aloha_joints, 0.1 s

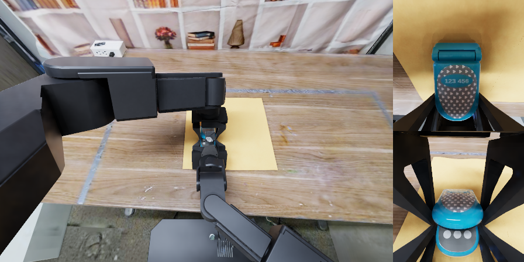R joints 0 2 51 -89 -3 -50 23, 486 -8 20, 90 0 -44, 1 -100 0, 52. L joints 63 -5 -95 75 103 69 -68, 499 -9 48, -30 0 -95, 0 -100 0, 50. Torso joints 0. Base. Camera 222 23 545, 51 1 -86, 0 -100 -1
[1.106, -0.092, -1.656, 1.306, 1.804, 1.209, -1.185, 0.50, 0.000, 0.033, 0.889, -1.562, -0.057, -0.881, 0.402, 0.52, 0.000, 0.000, 0.000, 0.000]

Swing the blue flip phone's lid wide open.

[1.105, -0.096, -1.653, 1.314, 1.800, 1.207, -1.185, 0.46, 0.000, 0.033, 0.889, -1.562, -0.057, -0.879, 0.401, 0.11, 0.000, 0.000, 0.000, 0.000]
